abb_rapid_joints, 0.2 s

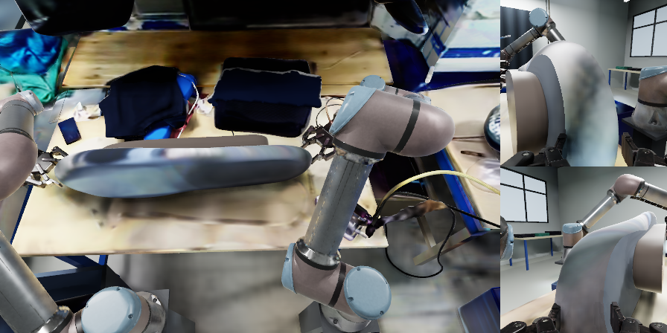R joints 63 -50 85 -46 -62 7, 461 -247 123, -56 81 -18, 82 56 -3, 55. L joints 119 -42 65 -34 -121 -6, 412 530 164, -47 -86 -17, -88 48 2, 61. Camera -103 -20 1004, 52 -3 -86, -7 -100 -1
T_ROB_R: MoveAbsJ [63.3,-49.6,84.8,-46.2,-61.7,7.3], vmax, fine, tool0;
T_ROB_R: g_MoveTo 54.6;
T_ROB_L: MoveAbsJ [119.5,-42.5,65.4,-33.6,-121.3,-6.0], vmax, fine, tool0;
T_ROB_L: g_MoveTo 60.7;

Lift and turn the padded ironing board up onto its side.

T_ROB_R: MoveAbsJ [63.4,-47.6,84.4,-44.7,-62.1,10.1], vmax, fine, tool0;
T_ROB_R: g_MoveTo 16.0;
T_ROB_L: MoveAbsJ [118.9,-40.3,63.8,-31.2,-121.1,-8.4], vmax, fine, tool0;
T_ROB_L: g_MoveTo 21.4;
